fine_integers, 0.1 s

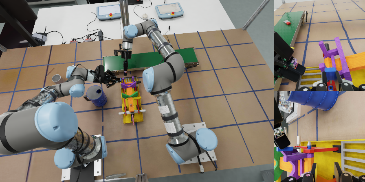R 528 33 128, -79 18 -59, 60 2 -80, 32. L 451 80 178, 2 -86 -51, -100 -1 -3, 17. Camera -36 -11 1019, 42 -3 -91, -11 -99 -2
52804,3296,12770,-16744,-15514,6486,3226,45115,7972,17766,15868,-16062,9415,1688

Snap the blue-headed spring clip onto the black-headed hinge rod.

52807,3294,12773,-16743,-15513,6482,3221,45181,8047,17440,15864,-16074,9411,0
